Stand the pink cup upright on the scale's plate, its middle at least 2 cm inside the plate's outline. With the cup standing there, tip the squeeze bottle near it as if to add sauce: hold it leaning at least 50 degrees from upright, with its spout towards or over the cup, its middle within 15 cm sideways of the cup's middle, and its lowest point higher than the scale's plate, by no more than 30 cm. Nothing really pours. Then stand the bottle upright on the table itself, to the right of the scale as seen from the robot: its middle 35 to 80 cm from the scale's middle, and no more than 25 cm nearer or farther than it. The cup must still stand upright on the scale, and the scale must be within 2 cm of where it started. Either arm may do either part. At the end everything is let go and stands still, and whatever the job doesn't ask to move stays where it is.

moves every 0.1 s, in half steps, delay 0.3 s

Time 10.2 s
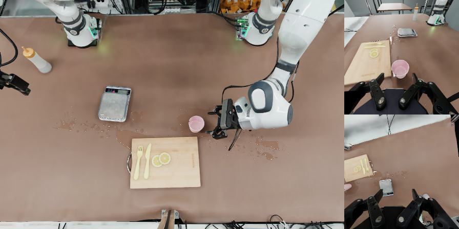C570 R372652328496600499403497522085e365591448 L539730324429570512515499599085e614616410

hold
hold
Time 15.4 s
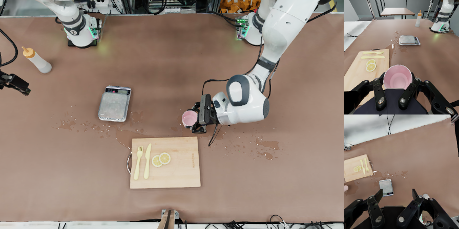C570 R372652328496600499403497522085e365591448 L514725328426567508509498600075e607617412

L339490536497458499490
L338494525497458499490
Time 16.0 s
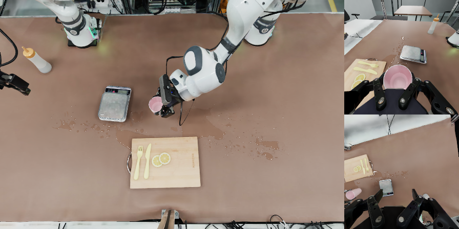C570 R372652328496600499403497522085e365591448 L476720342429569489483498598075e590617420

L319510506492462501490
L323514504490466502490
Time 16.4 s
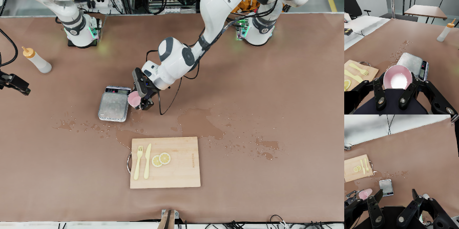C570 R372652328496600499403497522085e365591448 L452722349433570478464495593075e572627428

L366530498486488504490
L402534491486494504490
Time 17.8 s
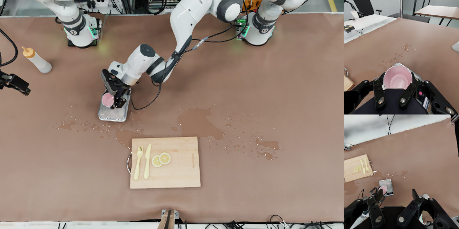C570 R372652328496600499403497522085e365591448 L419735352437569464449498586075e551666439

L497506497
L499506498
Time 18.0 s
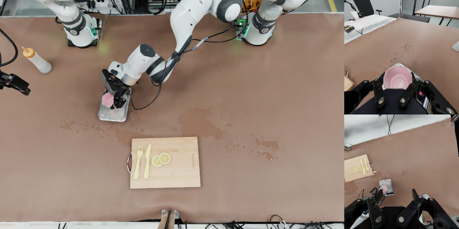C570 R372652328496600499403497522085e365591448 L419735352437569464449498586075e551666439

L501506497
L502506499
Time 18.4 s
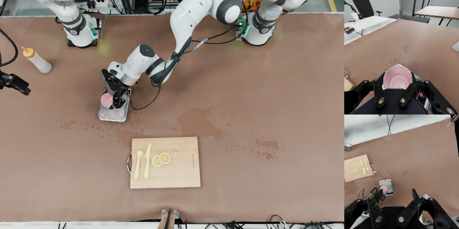C570 R372652328496600499403497522085e365591448 L418735352437568464449499586075e551667438

L504506500
L504506500
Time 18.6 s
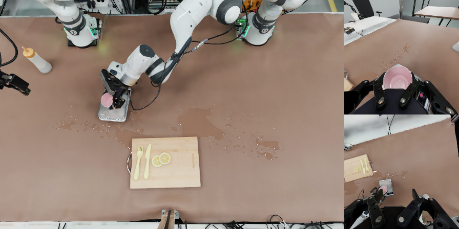C570 R372652328496600499403497522085e365591448 L418734352437568464449499586075e551668438

R486504502497494499500 L504506500499498498514
R470510507494490496500 L504506500499498498511
R435520516486478493500 L504506500499500498511
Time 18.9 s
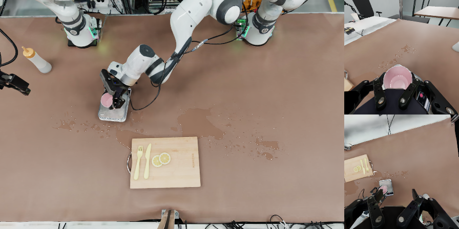C570 R372652328496600499403497522085e365591448 L418734352437568464449499586075e551668438

R407528528480470489500 L504506500499500498509
R377538554474458485500 L503478503
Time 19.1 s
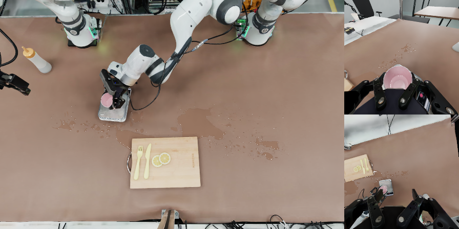C570 R372652328496600499403497522085e365591448 L418735352437568464449499586075e551668438

R361542577469452483500 L502450505
R359548597466448482500 L514416511
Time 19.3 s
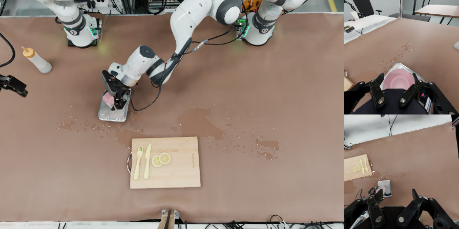C570 R367654327497600496401498516085e364591450 L419738352438569464449499586085e551669438

R365554610463448481500 L529394520
R378558619463448481500 L564368531
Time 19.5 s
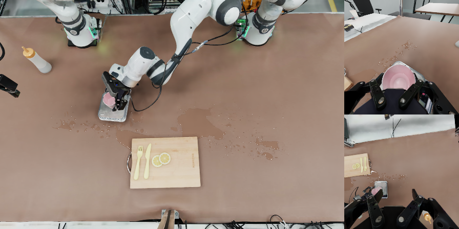C570 R360657327500600492400500509085e363590453 L420739352438570464449499586085e551670438

R388562624463448481500 L593350542
R404562630463448481500 L635356548
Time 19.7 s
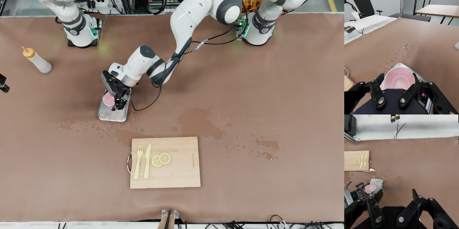C570 R345661333507598484400505492085e361589462 L420735351438569463448500585085e551666438

R414562632463448481500 L668370553505504496500
R427560637464450483500 L694396554505506496500
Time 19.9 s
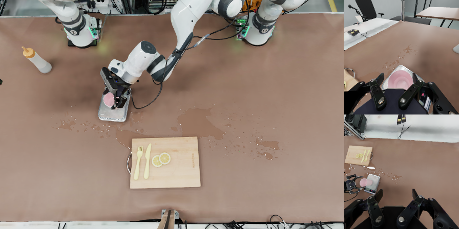C570 R333666340514597478403509478085e360589470 L422727350437567461447500585085e552657440

R437560639464452483500 L708418555505506496500
R452558644464454483500 L714434550503508497500
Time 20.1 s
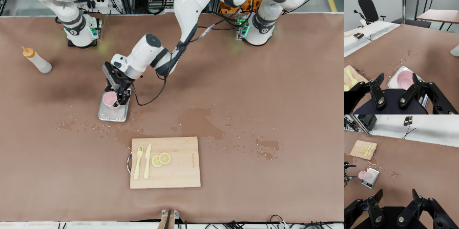C570 R326671347519595474406510467085e358589475 L427719349437567460447501585085e554647441

R463556650465454480500 L715440545500508496500
R478552654465456480500 L714444539498510496500
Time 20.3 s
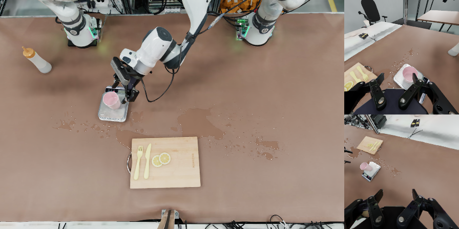C570 R317677358527592471412511454085e356589480 L438711349438567460446500584085e560632442

R485548653465458480500 L712446533497510497500
R495546653467460484500 L701450529494508496500
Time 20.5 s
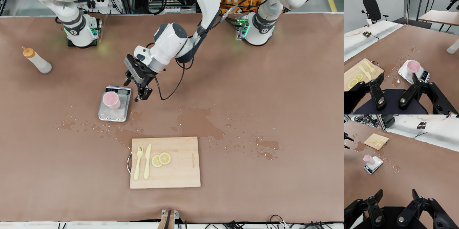C570 R310683368533589468418510444085e354590485 L452707350438568461445498584085e570620440

R501546655469462485500 L692456524494508496500
R507544650474466490500 L666462525491508495500
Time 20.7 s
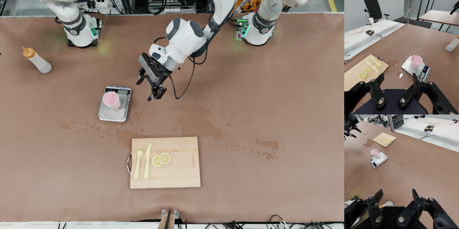C570 R305690384543584466427510432085e352592490 L470704350438568462446497584085e584610436

R510542642476468491500 L639470528493508494500
R516532620480474494500 L600474533493510494500
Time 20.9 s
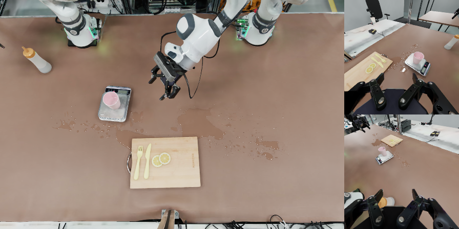C570 R303694392548580465433508426085e351592492 L480702350437568463446495584085e593605434

R518526599482480495500 L574478535494508496500
R519516573488486497500 L544480535494508496500
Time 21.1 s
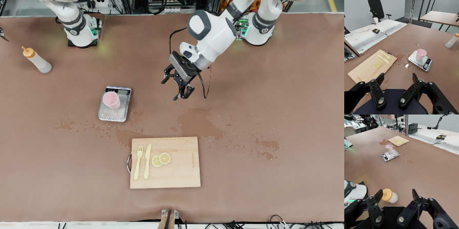C570 R302699407555576465441505419085e351593495 L497700349437568462446496584085e603600436

R517508554490488498500 L523482533492508497500
R518500531493492499500 L509482531492508497500
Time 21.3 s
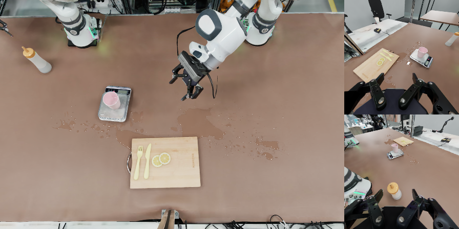C570 R302703417558574465446503416085e350594497 L504699348437569463446496584085e607598439

R515494515493494499500 L506484528493506499500
R514492507494496501500 L505484526493506499500
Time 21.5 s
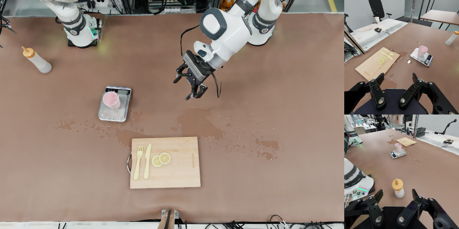C570 R302705422560572465448502415085e350594498 L507699349438569463446496584085e608596441

R515492504494496501500 L504482524493506499500
R515492504494496501500 L503482523495506498500
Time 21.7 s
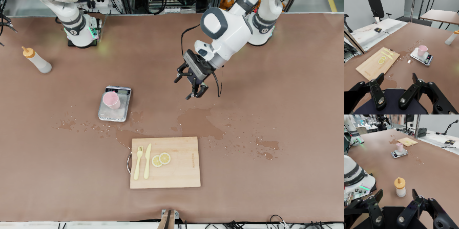C570 R302706425561572466449502414085e350595498 L508699349438569463446497584085e609596442

R515490504494496501500 L505486515495504498500
R512490503494498501500 L506492508
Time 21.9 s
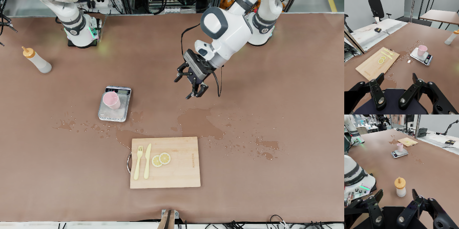C570 R302706425561572466450502414085e350595498 L508698350438569463447497585085e609596442

R509490500 L505498502
R506492499
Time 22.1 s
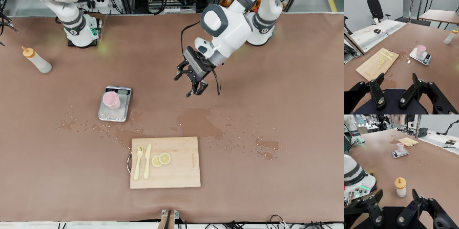C570 R303706425561572466450501413085e350595499 L508697352437568463448499585085e609595444

R504494498 L498504496
L496504495
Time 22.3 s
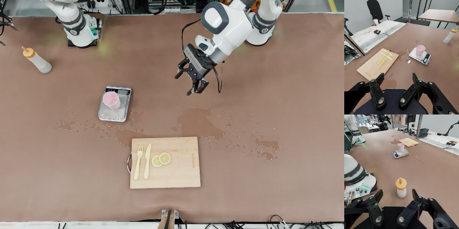C570 R304706426561572466451500413085e351595501 L509696353437568462449500586085e609594446

L494504496
R498504501 L494504496
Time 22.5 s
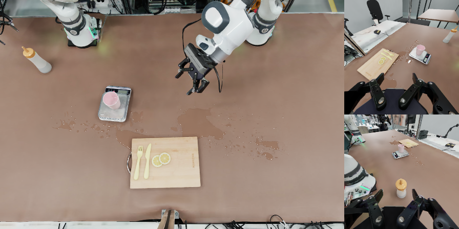C570 R304705426561571465451498413085e352596503 L509696353437568462449500586085e609594446

R498504501 L494504496
R498504501 L494504496
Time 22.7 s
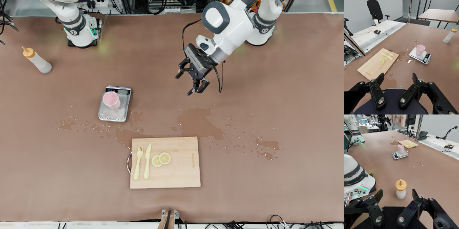C570 R304704426561571464451497413085e352597504 L509696353437568462449500586085e610594446

R496504502 L494504496
R496504502 L494502496
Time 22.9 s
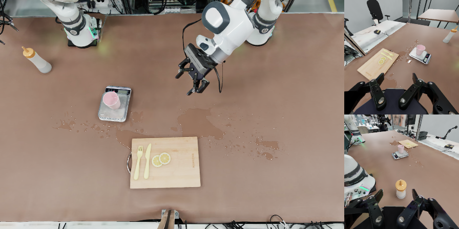C570 R304704425561571464451497413085e352597504 L509696353437568462449500586085e610594446

R496506502 L494502496
R496506502 L494500496
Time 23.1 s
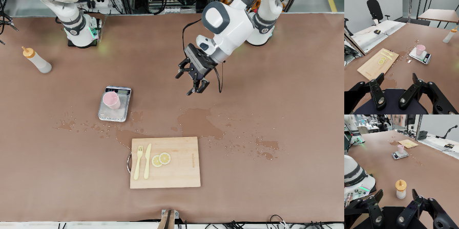C570 R305704425561571464451498413085e352597504 L509696353437568462449500586085e610594446

R496504502 L494498496
R496504502 L497498497
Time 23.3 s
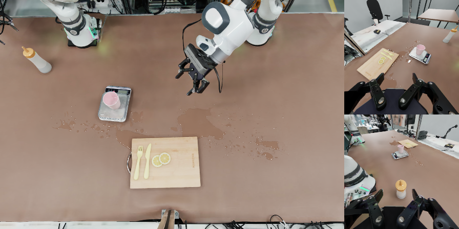C570 R305704425561571464451498413085e352597504 L509697353437569463449500586085e609594446

R496504502
R496504502
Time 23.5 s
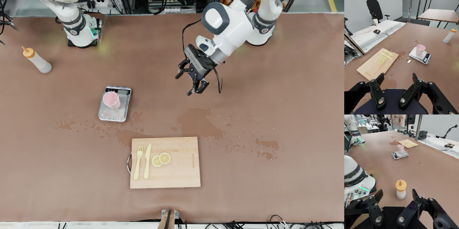C570 R305704425561571464451498413085e352597504 L509697353437568463449500586085e609594446

R496504502
R496502500
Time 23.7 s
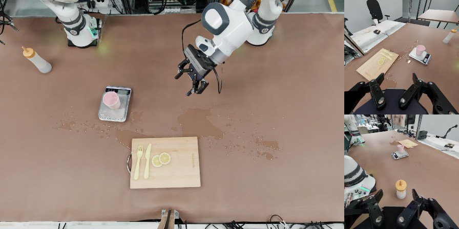C570 R305704425561571464451498413085e352597504 L508696353437568463449500586085e609595445

R496500500
R495498498
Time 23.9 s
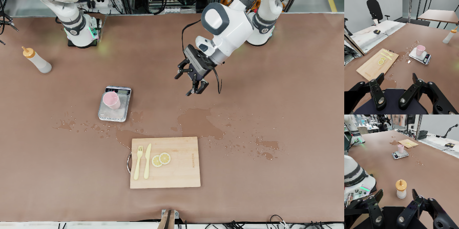C570 R305705426561571465451499413085e352596504 L508696352437568463449500586085e609595445

R497498497
R497496497
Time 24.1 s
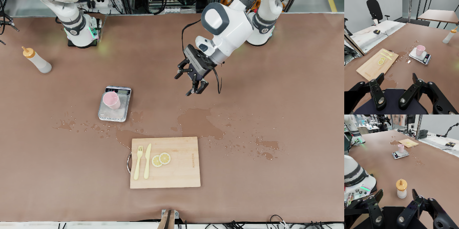C570 R305705426561571465451500413085e352596503 L508696353437568463449500586085e609595445

R498498496
hold
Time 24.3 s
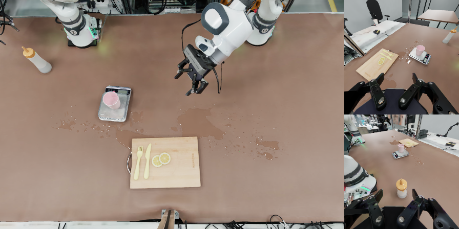C570 R304705426561571465450500413085e352596503 L508696353437568463449500586085e609595445

hold
hold
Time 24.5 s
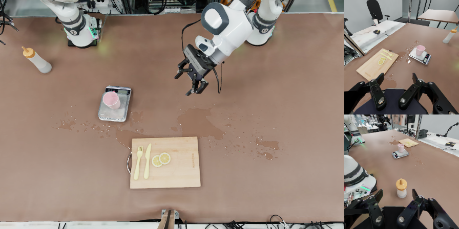C570 R304705426561571465450500413085e352596503 L508696353437568463449500586085e609595445

hold
hold
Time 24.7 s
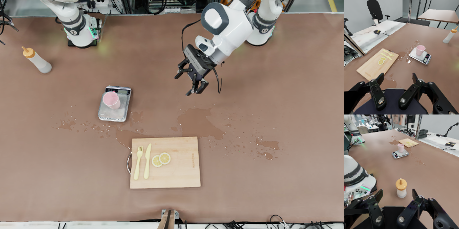C570 R304705426561571465451500413085e352596503 L508696353437568463449500586085e609595445

hold
R506510493
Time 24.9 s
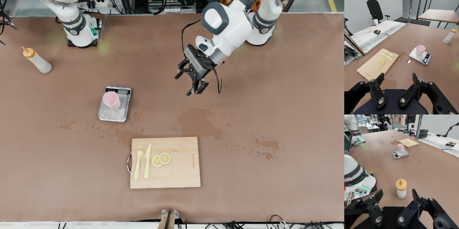C570 R304705426561571465451499413085e352596503 L508696353437568462449500586085e609595445

R511520486
R525548473
R538574463
R549596459
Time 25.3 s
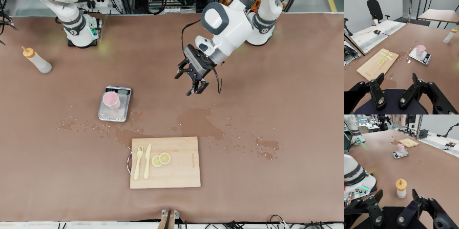C570 R304705426561572465451499413085e352596503 L508696353437568462449500586085e609595445

R556606462
R551598471
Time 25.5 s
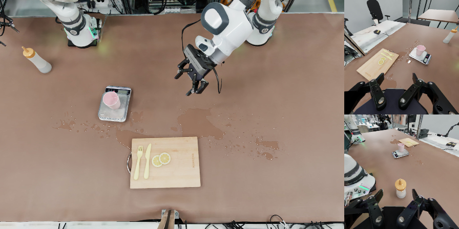C570 R305707424560572466452499413085e351596502 L508696353437568462449500586085e609595445

R543588479
R533566485
